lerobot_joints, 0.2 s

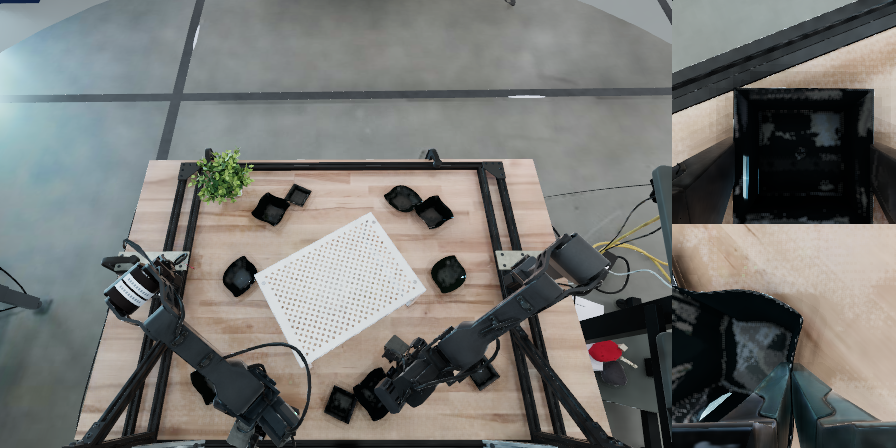R joints 37 108 62 -17 7 82, -236 -108 34, -17 45 -88, 63 -63 -45, 1. L joints -42 121 81 -44 19 68, -314 193 18, -32 13 -94, 37 93 0, 61. Camera -256 12 930, 43 0 -91, 0 -100 -1
{"right_j1.pos": 36.6, "right_j2.pos": 107.8, "right_j3.pos": 61.8, "right_j4.pos": -16.7, "right_j5.pos": 7.2, "right_j6.pos": 82.5, "right_grip.pos": 2, "left_j1.pos": -42.1, "left_j2.pos": 120.7, "left_j3.pos": 81.0, "left_j4.pos": -43.6, "left_j5.pos": 19.3, "left_j6.pos": 68.4, "left_grip.pos": 77}

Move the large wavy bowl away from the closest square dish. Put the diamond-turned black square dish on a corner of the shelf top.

{"right_j1.pos": 36.6, "right_j2.pos": 107.8, "right_j3.pos": 61.8, "right_j4.pos": -16.8, "right_j5.pos": 7.2, "right_j6.pos": 82.5, "right_grip.pos": 0, "left_j1.pos": -42.1, "left_j2.pos": 120.8, "left_j3.pos": 81.2, "left_j4.pos": -43.8, "left_j5.pos": 19.2, "left_j6.pos": 68.4, "left_grip.pos": 26}
